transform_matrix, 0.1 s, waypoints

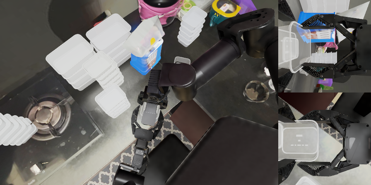R 303 -131 94, 0 0 -100, 81 58 0, 77. L 304 -126 73, 57 -82 0, -82 -57 0, 95. Camera 181 51 891, 24 -21 -95, -66 -75 0
right matrix: -0.581 0.814 -0.004 0.303 0.814 0.581 0.000 -0.131 0.002 -0.004 -1.000 0.094; gripper: 0.077
left matrix: 0.003 -0.819 0.574 0.304 -0.002 -0.574 -0.819 -0.126 1.000 0.002 -0.003 0.073; gripper: 0.095

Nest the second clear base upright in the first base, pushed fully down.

right matrix: -0.579 0.815 0.005 0.330 0.815 0.579 -0.002 -0.170 -0.004 0.003 -1.000 0.094; gripper: 0.067
left matrix: 0.011 -0.813 0.582 0.299 -0.002 -0.582 -0.813 -0.119 1.000 0.008 -0.008 0.076; gripper: 0.098
